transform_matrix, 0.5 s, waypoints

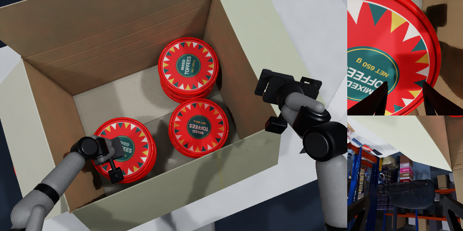R 550 -273 627, 68 -18 -71, 24 97 -1, 89. L 393 243 249, -8 20 -98, -34 92 21, 43. Camera 320 5 1356, 19 0 -98, -2 -100 0
right matrix: -0.690 0.244 0.681 0.550 0.168 0.970 -0.178 -0.273 -0.704 -0.008 -0.710 0.627; gripper: 0.089
left matrix: -0.937 -0.339 -0.081 0.393 -0.349 0.916 0.198 0.243 0.007 0.214 -0.977 0.249; gripper: 0.043

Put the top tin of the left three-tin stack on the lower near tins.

right matrix: -0.691 0.244 0.681 0.550 0.168 0.970 -0.178 -0.273 -0.704 -0.008 -0.711 0.627; gripper: 0.090
left matrix: -0.937 -0.350 -0.024 0.406 -0.351 0.934 0.068 0.217 -0.001 0.072 -0.997 0.314; gripper: 0.090
